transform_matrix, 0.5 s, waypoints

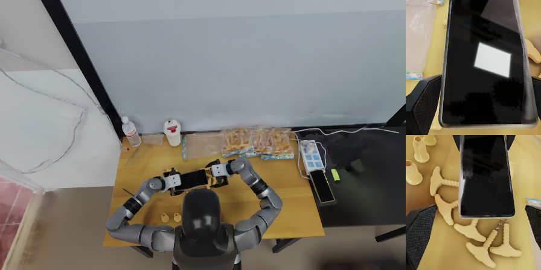R 283 -26 168, 2 79 -61, 95 19 27, 82. L 278 105 125, 35 -65 -67, -93 -20 -30, 76. Camera -163 -10 1152, 57 1 -82, -2 -100 -2
right matrix: -0.324 0.946 0.016 0.283 0.585 0.187 0.789 -0.026 0.744 0.266 -0.614 0.168; gripper: 0.082
left matrix: -0.057 -0.933 0.355 0.278 -0.728 -0.204 -0.654 0.105 0.683 -0.295 -0.668 0.125; gripper: 0.076

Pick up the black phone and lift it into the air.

right matrix: -0.350 0.937 0.023 0.287 0.581 0.198 0.789 -0.015 0.735 0.289 -0.613 0.172
left matrix: -0.058 -0.934 0.354 0.278 -0.728 -0.203 -0.655 0.105 0.683 -0.295 -0.668 0.125; gripper: 0.060
